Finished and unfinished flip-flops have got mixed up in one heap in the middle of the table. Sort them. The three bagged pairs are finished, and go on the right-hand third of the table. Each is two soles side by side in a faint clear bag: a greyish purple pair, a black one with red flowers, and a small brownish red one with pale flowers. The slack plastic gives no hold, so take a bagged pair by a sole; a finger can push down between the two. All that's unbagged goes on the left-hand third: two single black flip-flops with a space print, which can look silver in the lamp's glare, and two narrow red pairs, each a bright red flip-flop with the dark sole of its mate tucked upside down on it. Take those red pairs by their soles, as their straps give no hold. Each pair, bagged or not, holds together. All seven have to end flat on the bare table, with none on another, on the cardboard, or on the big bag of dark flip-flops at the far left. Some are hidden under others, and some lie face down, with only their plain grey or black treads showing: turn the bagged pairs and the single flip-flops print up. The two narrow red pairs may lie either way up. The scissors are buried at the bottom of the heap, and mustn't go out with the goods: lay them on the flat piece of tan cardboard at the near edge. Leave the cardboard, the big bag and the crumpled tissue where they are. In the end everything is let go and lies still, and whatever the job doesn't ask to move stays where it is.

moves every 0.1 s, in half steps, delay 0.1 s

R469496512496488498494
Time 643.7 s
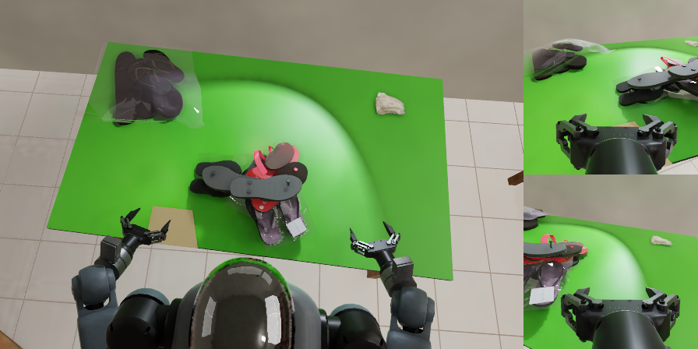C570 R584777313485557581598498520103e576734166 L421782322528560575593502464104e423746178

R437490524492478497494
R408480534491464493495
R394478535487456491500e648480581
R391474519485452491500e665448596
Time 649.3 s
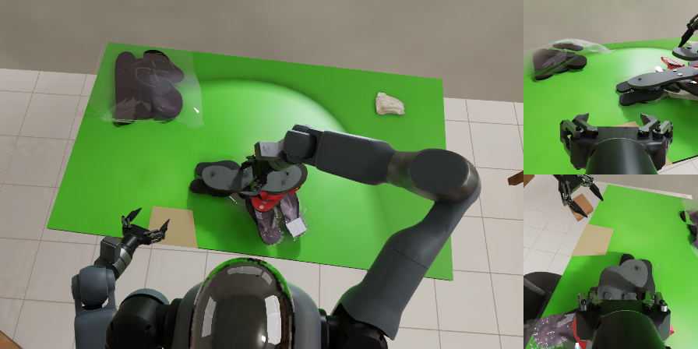C570 R485771344443582498482490598066e593660305 L421782322528560575593502464097e416741176

R489484491539474519490 Le463468492
R490486493539474519490e543522477 L523492515491508487500
R487486489537474520490e541526479 L544478535484514471500
R485486491537474522490 L543470547482516465500e337462587
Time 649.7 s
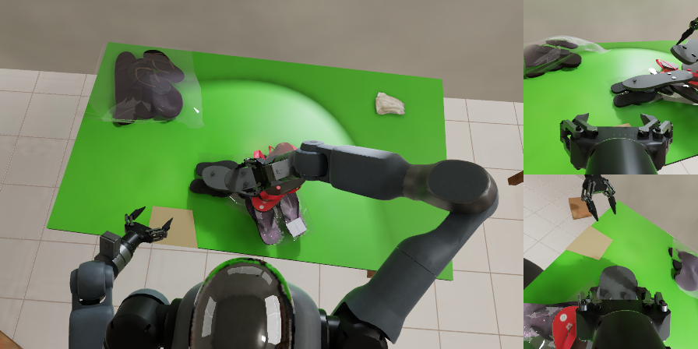C570 R483768344431571510467457584066e601663300 L426779325539560570591488459097e403737182

R487488491537474522490 L539472546479516461500e312410594
R490492493537476520490 L538488536473520462500e341412607
R490492493537476520490 L530490536476518464500
R488492493537474520490 L529486538478516463500
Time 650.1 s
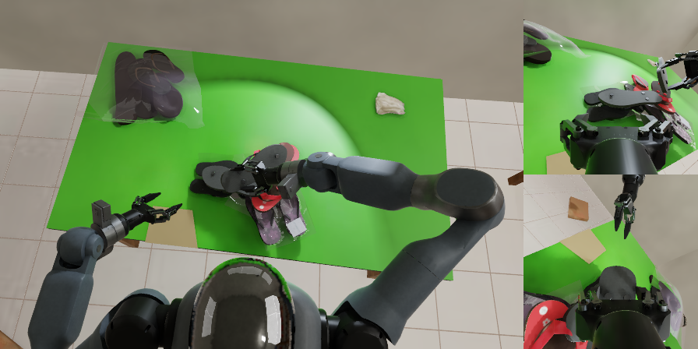C570 R480765343418556514461429559066e606669298 L437773333565554553576455452097e375726203

R488494497537476520490 L531484538478516463500e429452611
R488494501537476522490 L531484538477516461500e436440618
R488492499537476522490 L529486538477516461500
R488492503539478519490 L529488538478516463500
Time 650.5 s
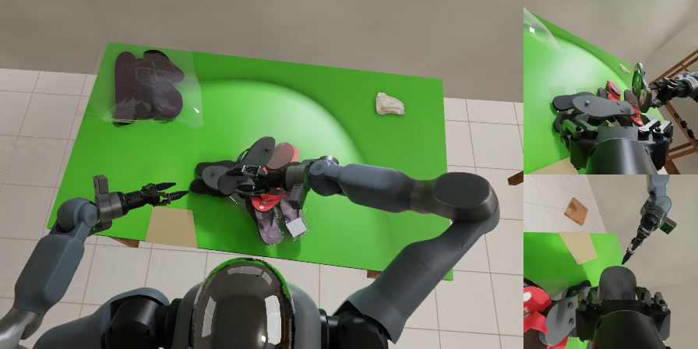C570 R477763341410541511464412532066e607676299 L445768339584540537554431452097e363719224

R486492503539476519490 L531486538478516463500e478466628
R484494503537476522490 L533486538478516463500e508538596
R484494505539476521490 L539478542477516459500e518552599
R484496505539476519490 L549474545479516457500
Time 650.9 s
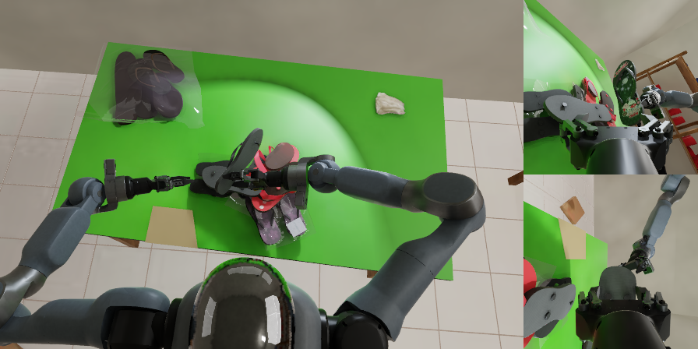C570 R474761340403523501477403493066e605686302 L455763345597515519521410462097e361717250

R480492505539476519490 L551476543479518459500
R488496507523488511490 L560482532480516463500e530508616
R499500508 L564486524482516467500e535510604
R502498504 L535496512491510485500
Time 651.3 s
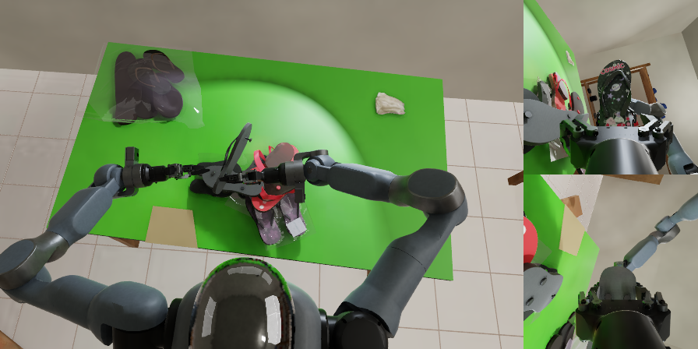C570 R471761340401515494487404474066e601691305 L466759350599491508494404474097e365721268

L507504508
L492500507
hold
hold
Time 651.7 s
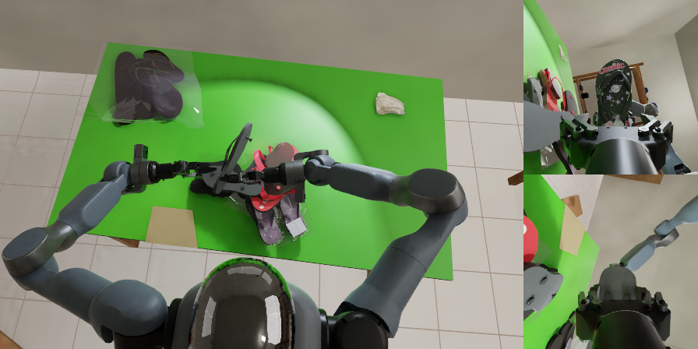C570 R471761340401515494487404474066e602691305 L468759352599488505489403476097e367722274

hold
L524498506500498504500
L549496511500498506500
L560488504504502504500
L560488502504502504500
L546492503e503486522
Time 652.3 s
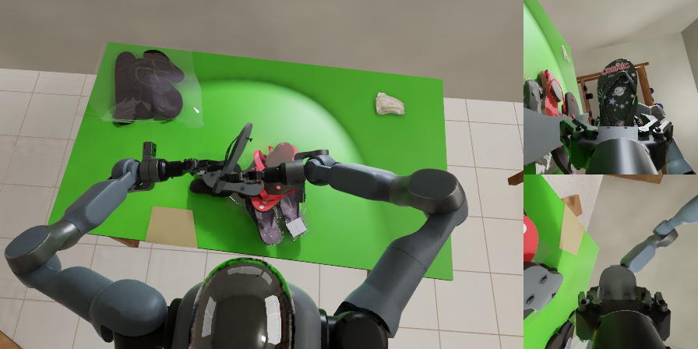C570 R472760340401515494487404474066e602691305 L477759354599492506494403476097e368722276

L534490500e503482522
L518498499
L508498497
hold
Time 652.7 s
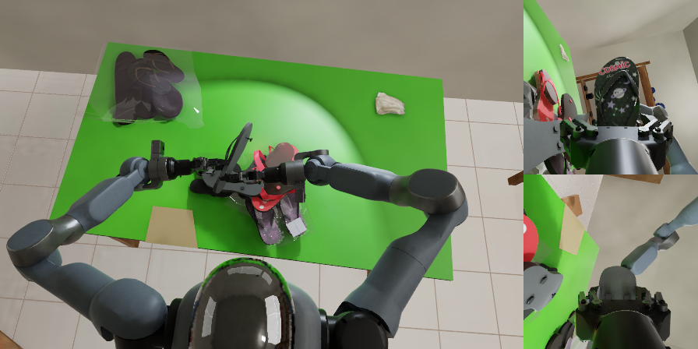C570 R472760340401515494487404474066e602691305 L483758354600492506494403475097e369721279

hold
L502500500500500500460
L502500500500500500460
L502500500500500500460
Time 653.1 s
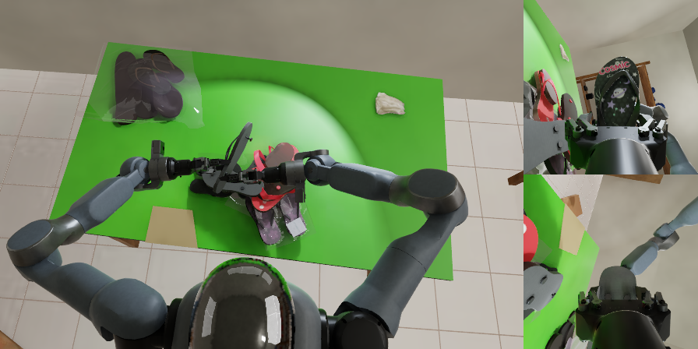C570 R472761341401515495487404474066e602691305 L483757354599492506494403475069e369721279

R496498496 L502504498500500502460
R496498496 L502504498500500502460
R496498496 L502504498500500502460
R498498498 L502504498
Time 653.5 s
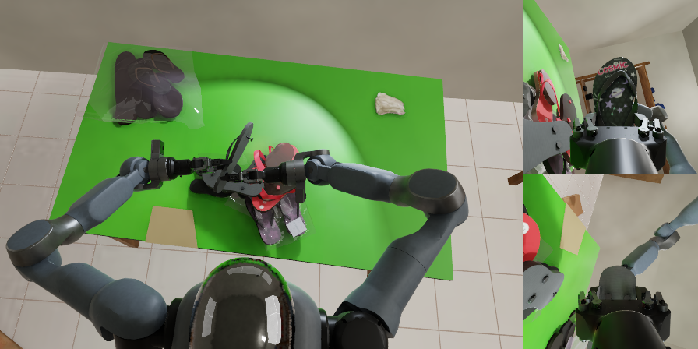C570 R472761341401515495487404474066e602691305 L483757354599492506494403475069e369721279

R498498498 L502504498
L502504500
L502504500
L502504500
L502504500
L502504500
L502504500
R498498498500500500524 L502504500
R498498498500500500524 L502504500
R498500498500500500520
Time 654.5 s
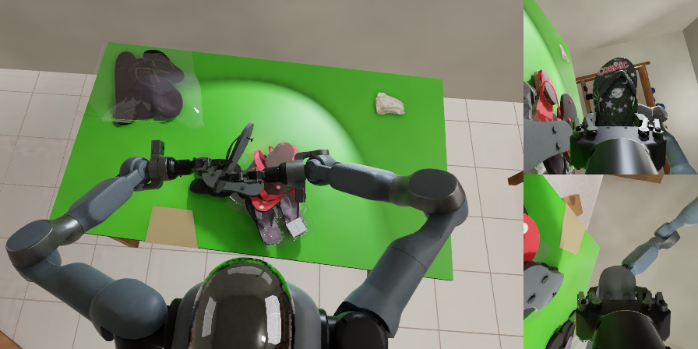C570 R471760340401515494487404474082e602691305 L483758354600493506495403475069e369721279

R504504502500500500507
R506506504
R506508504
R504508504
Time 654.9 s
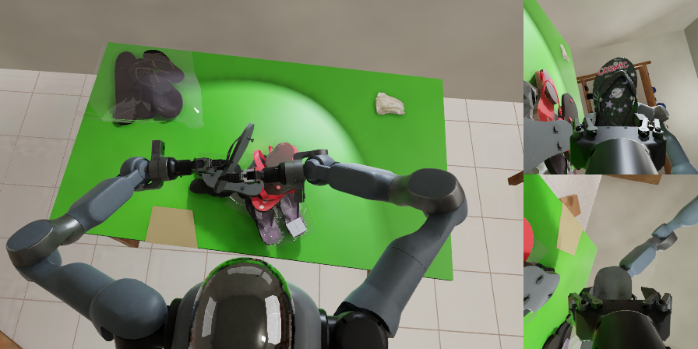C570 R471759340401514494488404474089e602691305 L483758354600493506495403475069e369721279

R504508504
R538504506
R573500507
R597502514486516497500 L466504498
R605506515472528498500 L432506498e485470489
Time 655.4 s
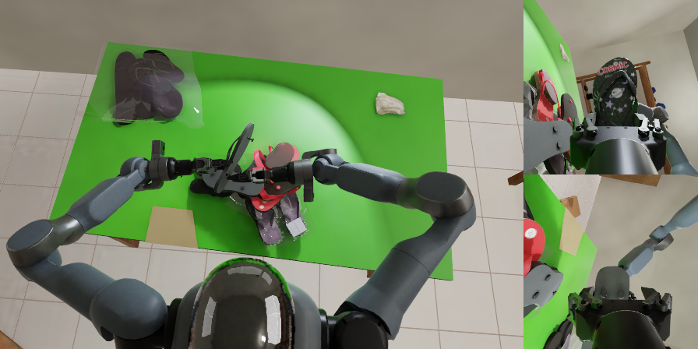C570 R480758341401513495488404476089e606689301 L482757353600492506494403475069e368720278

R600514503464534498500 L396512511501494514490e472448474
R592516502462536496500 L385510518504490526490
R586516498462534498500 L373502522504488532490
R582516501462534498500 L375506522504488534490
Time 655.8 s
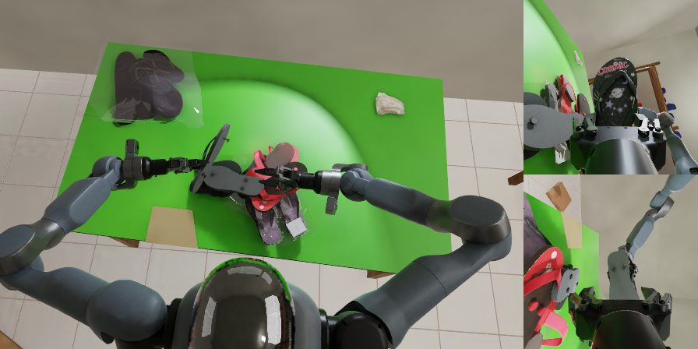C570 R501759344403516519486401508089e621686284 L458760355599508511511404474069e363708272

R578520499462534498500 L373504526506486536490
R574516499464534498500 L374506528504486538490
R572518499462534498500 L374502530507486540490
R572516497462534498500 L368500531507486542490
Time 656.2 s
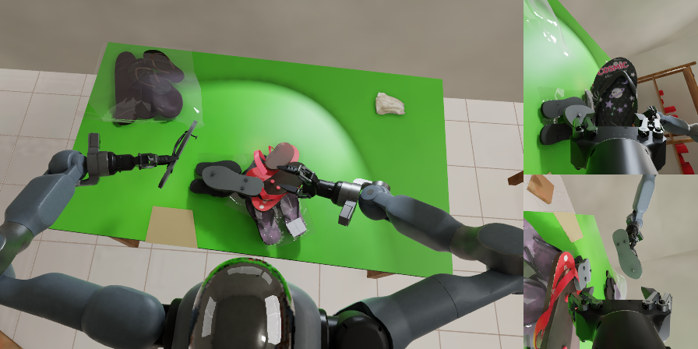C570 R517762346411524538491408539089e629684267 L432763360592535520539412474069e359692266

R570518497462534498500 L366498531507484542490
R568518500464536500500 L366500531507484544490
R568516500464536500500 L366498533507484544490e505436482
R568516498462534498500 L370498533507484544490
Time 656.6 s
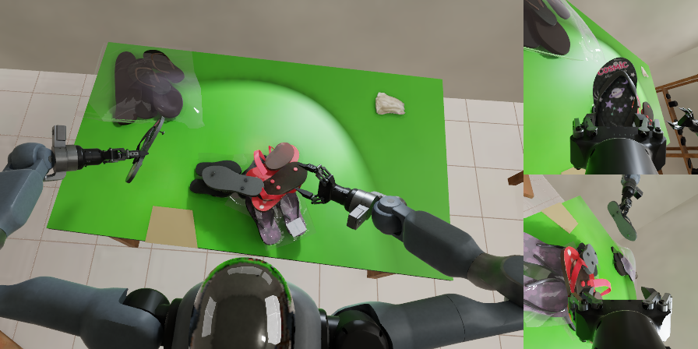C570 R530765347421536550503421561089e633683253 L408765365576557530564427476069e359680262

R566514500464534498500 L372500528507484544490
R566514500464534500500 L373500526507486542490
R566516498462534500500 L376506528507486540490
R568512502464536500500 L376512528507486540490e509466507
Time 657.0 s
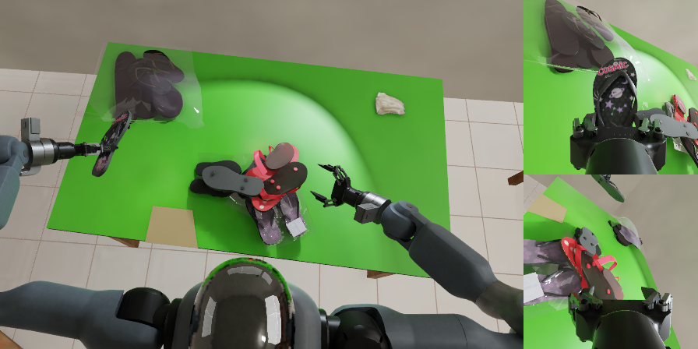C570 R544769347436552557521441578089e635687237 L381767371551576540586452482069e359674259

R566510504464534500500 L383536524505486540490e509472517
R568514502464534500500 L389556521505486540490
R574514505464536500500 L417590511502488534490
R576516503464536500500 L439608510504490532490
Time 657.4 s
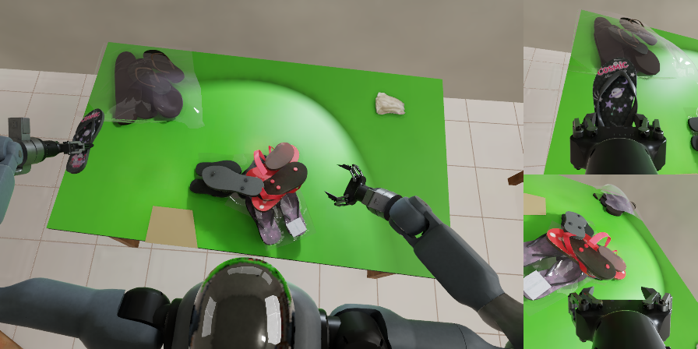C570 R559771348451567555543463583089e635690230 L356776376522585547598480490069e361671262

R581514507464534498500 L466618502502490528490
R582516505464534498500 L490620495500492524490
R591518508464536498500 L506604496499498512490
R593520506462536500500 L510590495e509534546
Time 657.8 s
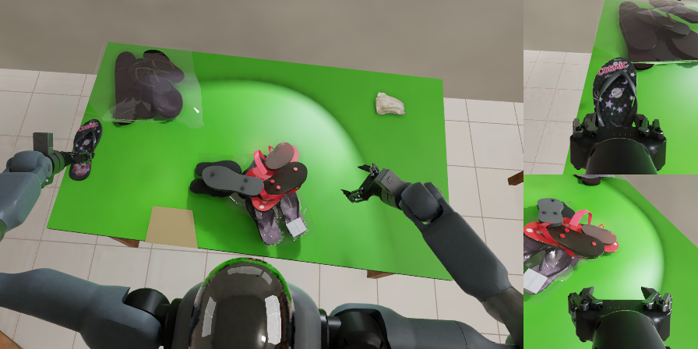C570 R576775348466583544566488574089e635688234 L350802377502587550600500497069e362677271

R589516506468532500500 L496568496e506534532
R585516507474528500500 L496552498
R550512503484516499500 L498530502
R522508499494506498500 L500518502
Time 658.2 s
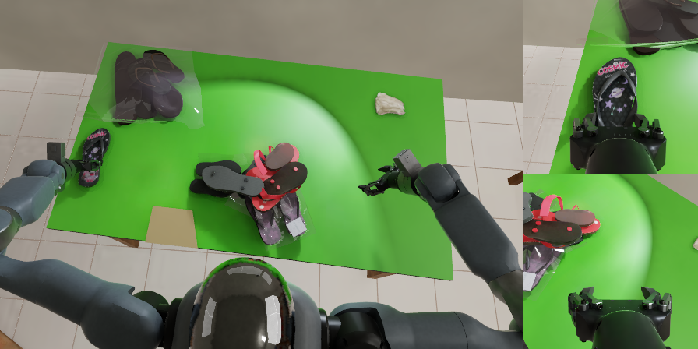C570 R590777350472590534578500563089e635683240 L349813377501587549600500497069e364681278

R508506495 L498506504
R506506496
R504506496
R504506496 L502498502
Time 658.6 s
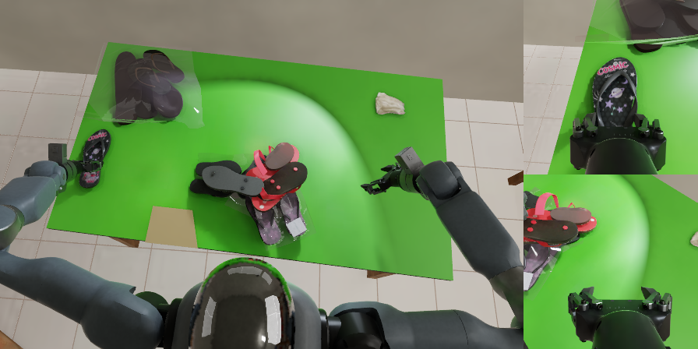C570 R591777350473590533578500562089e635682241 L349814377501587549600500497069e364682279

R506506496 L502498502
R506506494
R506506494
R504506494
R504508494
R504508494
R502506494
R502506496
R504506496
R504506494
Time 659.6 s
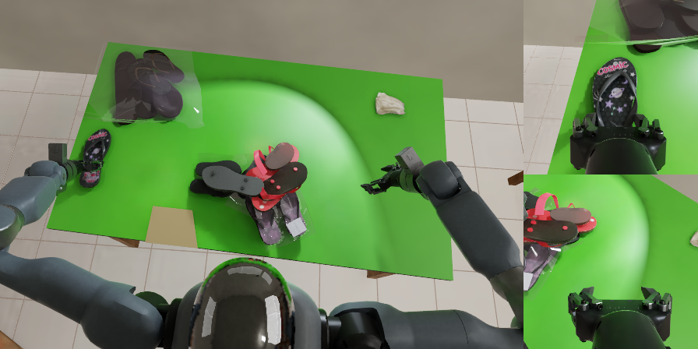C570 R591777350473590533578500562089e635682241 L349814377501587549600500497069e364682279

R504506494
R504508494
R504508494
R504506494
R504506494
R504506494
R504506494
R504508494
R502506496
R502504498
hold
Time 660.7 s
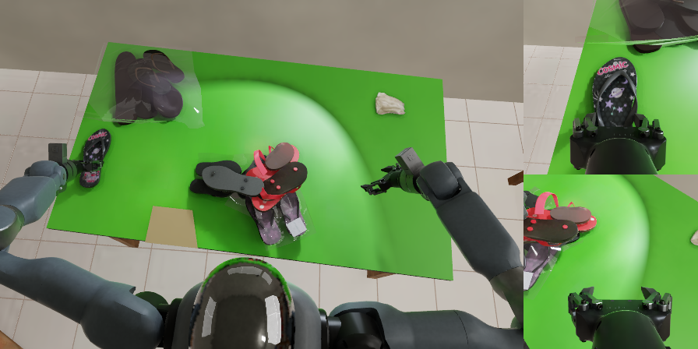C570 R591777350473591533578501562089e634681242 L349814377501587549600500497068e364682279

R470500498500496502505 L500500500500500500524
R438498496498492504505 L500500500500500500524
R402494496498486504500 L500470496500500500520
R386494497498482504500 L499442490500500500507
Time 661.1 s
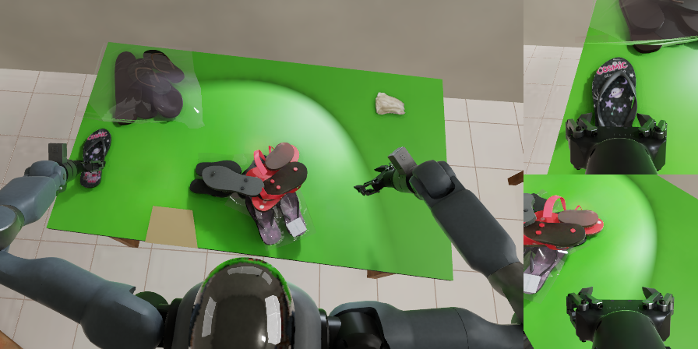C570 R580777350470590531576503565093e633678247 L349812376501587549600501496090e363682275

R373494492496478506500e475438580 L513416487500508500500
R371494492496478506500e466432588 L527404482500516500500e469510394
R377494494496476504500 L560406502500524498500e479512425
R375496492496474506500 L591416518498530498500
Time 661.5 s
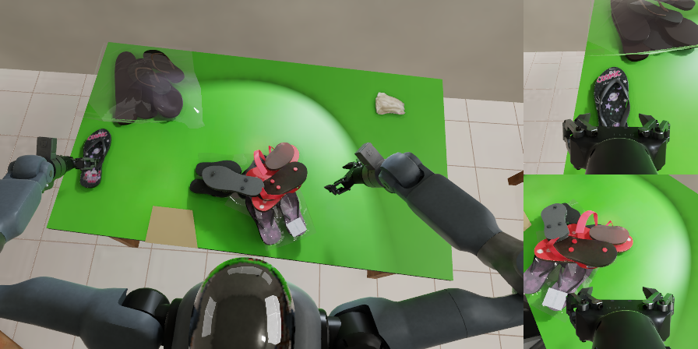C570 R557775349462589525566507575093e628668261 L351796373504588548599502488091e359680263

R373496494496476506500 L610434523498536500500
R373496494496476506500e434454596 L615456515496538500500
R373500494496476506500e424456597 L617476488494540500500
R382504498496478504500 L618480472496540502500
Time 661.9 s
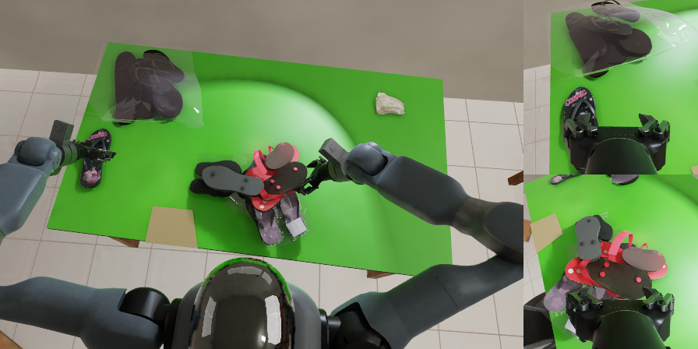C570 R526774347453587513549513586093e615661282 L376783376517589543591502459091e360674262

R388508499496482504500 L619488446494538500500
R394508499498484504500 L622486432494538500500e505466488
R412512500498488504500e436496558 L612486441496532500500e512458499
R426514501498490504500e441494550 L601488451496530502500
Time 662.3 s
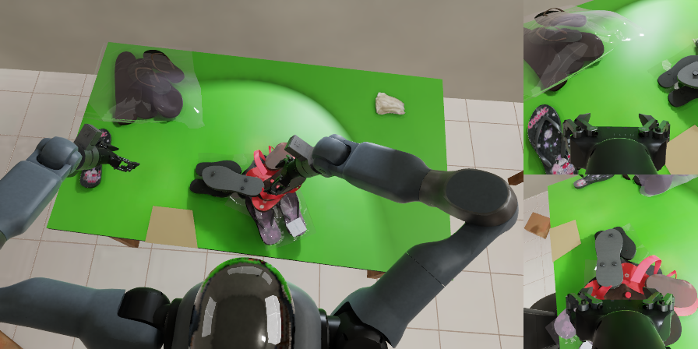C570 R504776346449586505538517591093e603659296 L400780366526590535578501437091e361669262

R466510504 L584492468496524500500
R492504503 L573494479496518500500
L539498489498508500500e513474519
Re494492500 L514502493e509482509
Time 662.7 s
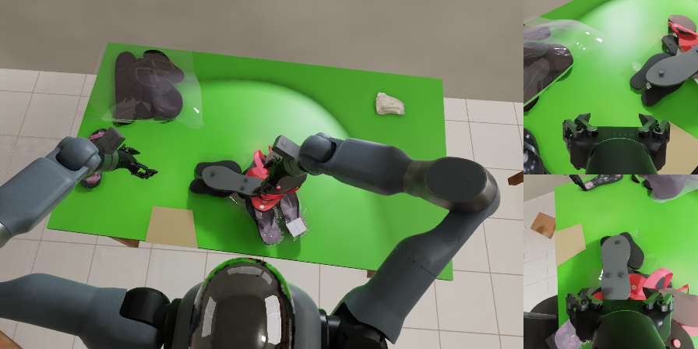C570 R499777347449586504535517592093e597658301 L414778362530590530569501428091e363664265

Re494492500 L498504494
L498502496
hold
L498502496
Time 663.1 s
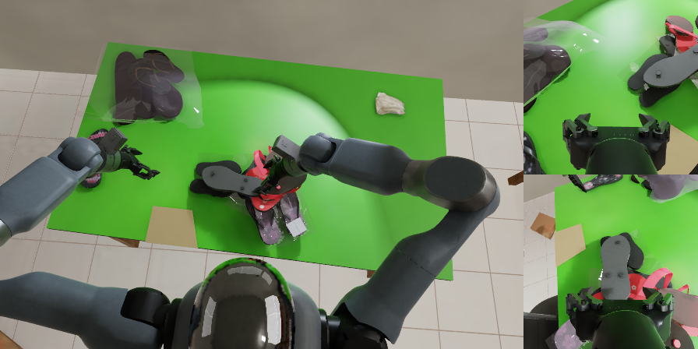C570 R499777347449586504536517592093e596659302 L414778361530591530569501428091e364662265

L500502498
L500502498
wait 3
R486520501
R472540502
R466554500
R464554502498502500500
R468548502
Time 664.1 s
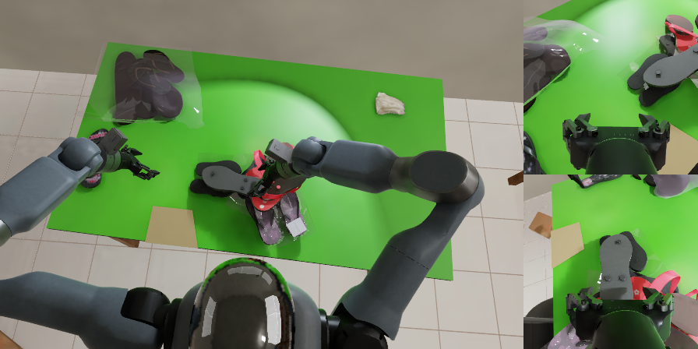C570 R494785347449586504536517592093e592662306 L414778361530591530569501428091e364662266

R474542502
R482530503
R486522503
R492510505
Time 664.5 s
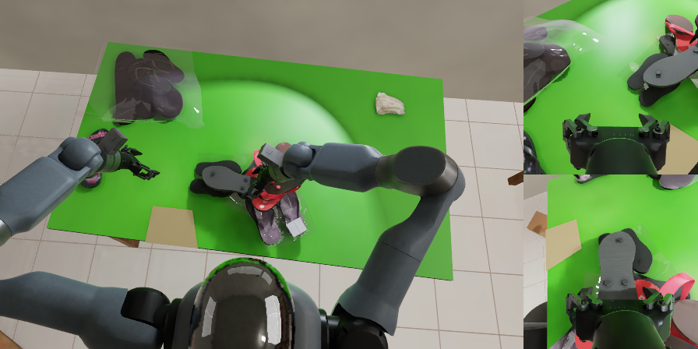C570 R490793347449586504536518592093e587668311 L414778361530591530569501428091e364662266

R496502500
hold
hold
hold
R498500500500500500460
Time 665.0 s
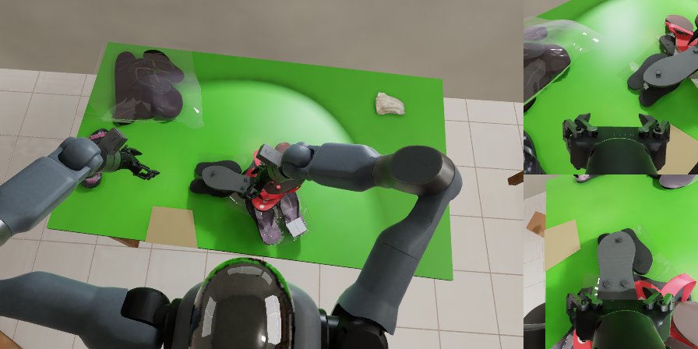C570 R489794348449586504536517592093e587669311 L414778361530591530569501428091e364662266

R500500500500500500460
R500500500500500500460
R500502500500500500460
R500502500500500500460
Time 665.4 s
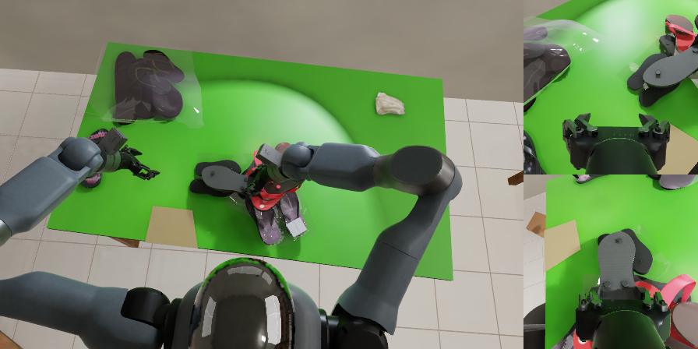C570 R489794348449586504536517592064e587669312 L414778361530591530569501428091e364662266

R500502498500500500460
R500502500500500500460
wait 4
R500468500
R500436500
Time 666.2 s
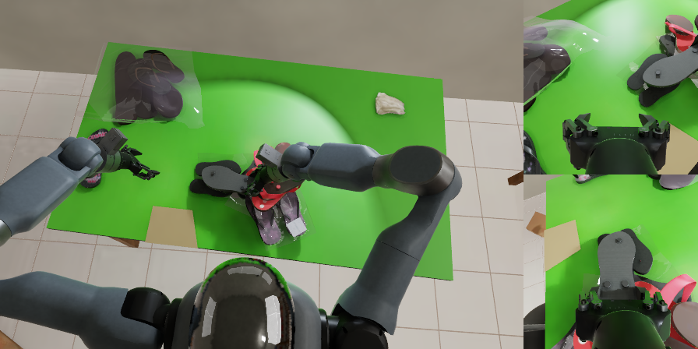C570 R489793348449586504537518591064e587668311 L414778361530591530569501428091e364662266

R493406509500500504490
R491396511498502506490 Le513478511
R489422517489512519490 Le515474513
R487452515480522533490
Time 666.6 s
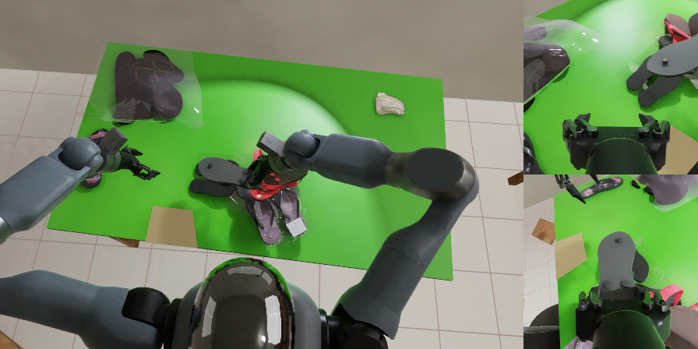C570 R487773349443582502538524589064e592662306 L414778361530591529569500428091e365660267

R495476518476528536490 L526490500495492482500
R493476518476526536490e539540487 L556478502490484465500
R491476519478524537490 L559474506489480457500
R493482520478526535490 L557476506489480455500
